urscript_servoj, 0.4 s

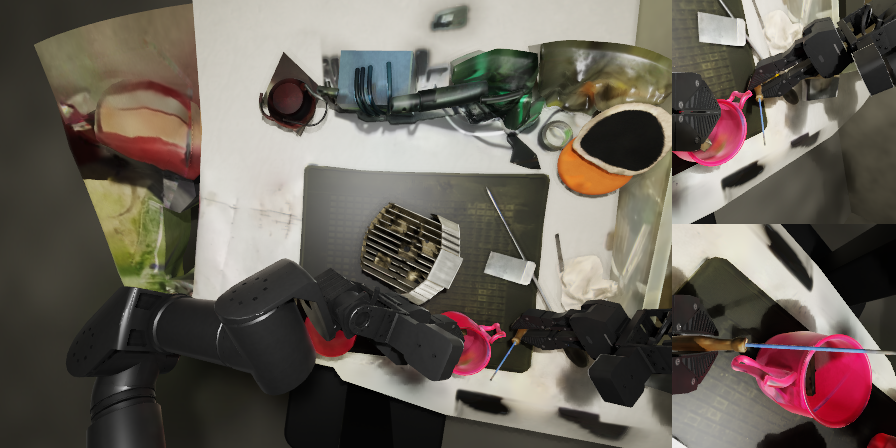R joints -28 -76 51 -107 -12 -14 82, 271 -252 54, -37 40 -84, 79 61 -6, 14. L joints -52 40 -57 -130 40 57 -47, 272 -84 183, -22 -72 -66, -97 25 6, 0. Camera 453 75 713, -5 11 -99, 15 -98 -12
servoj([-0.4890, -1.3273, 0.8825, -1.8637, -0.2149, -0.2464, 1.4348]) # right
rq_move(222) # right
servoj([-0.9142, 0.6951, -0.9961, -2.2667, 0.6905, 0.9966, -0.8243]) # left
rq_move(255) # left

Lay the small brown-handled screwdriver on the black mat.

servoj([-0.5769, -1.2858, 0.8248, -1.8486, -0.1356, -0.3665, 1.4841]) # right
rq_move(255) # right
